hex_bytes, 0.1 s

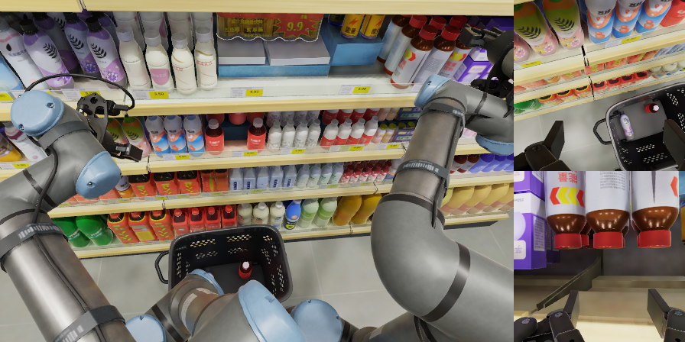R 566 375 694, 6 25 97, -100 0 6, 63. L -309 658 478, 8 91 40, 99 -3 -13, 87. Camera 619, 6 82 56, 100 -7 0

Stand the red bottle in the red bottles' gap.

8008008008008008004947FE869A5B73B78691E01A
